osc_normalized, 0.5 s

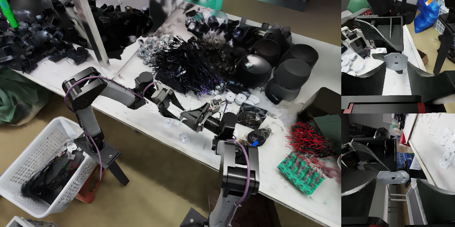R 300 23 166, 0 100 -2, 22 -2 -98, 87. L 298 45 177, 0 -100 0, -97 0 -24, 44. Camera -92 -187 908, 43 31 -85, 59 -81 0

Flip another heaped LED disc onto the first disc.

[0.002, 0.000, -0.002, 0.000, 0.000, 0.000, -1.00, 0.000, 0.000, 0.000, 0.000, 0.000, 0.000, 0.23]
